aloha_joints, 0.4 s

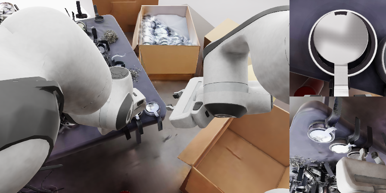R joints -52 -9 69 -153 111 135 84, 421 -116 185, 37 73 -57, -89 46 0, 44. L joints -63 25 28 -139 -30 158 -4, 410 66 47, -1 2 -100, 64 -76 -2, 28. Camera 32 -32 696, 62 2 -78, 2 -100 -1
[-1.106, 0.444, 0.492, -2.425, -0.527, 2.753, -0.075, 0.36, -0.907, -0.153, 1.201, -2.677, 1.932, 2.351, 1.459, 0.57]

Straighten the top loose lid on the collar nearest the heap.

[-1.088, 0.444, 0.473, -2.426, -0.561, 2.774, -0.042, 0.31, -0.907, -0.153, 1.201, -2.677, 1.932, 2.351, 1.459, 0.57]
